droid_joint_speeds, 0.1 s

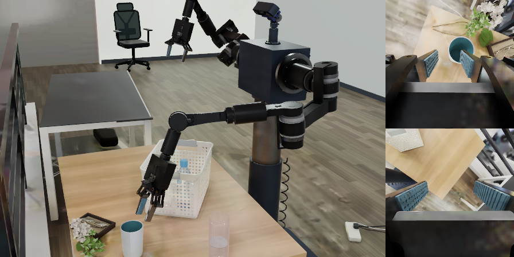R joints 52 1 -107 103 124 -19, 299 -488 518, 28 0 -96, 63 -76 18, 84. L joints 6 62 -46 106 -63 138, 699 404 171, 41 11 -91, 34 -94 4, 45. Camera 982 1682 959, -32 -88 -34, -94 34 0

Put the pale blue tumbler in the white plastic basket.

[0.00, 0.00, 0.00, 0.00, 0.00, 0.00, 0.00, 0.17, 0.25, 0.43, -0.02, 0.20, 0.15, 0.46]
